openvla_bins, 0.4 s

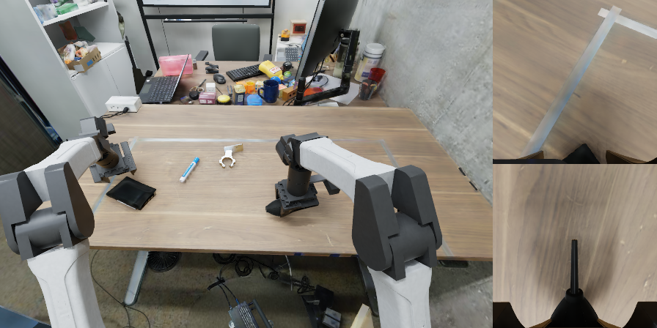R 102 133 698, 7 66 74, 17 73 -66, 40. L -428 44 790, -26 19 95, 89 -33 32, 74. Camera 633, 0 -69 -72

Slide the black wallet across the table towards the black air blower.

163 113 138 160 94 130 51 127 127 131 133 126 129 255
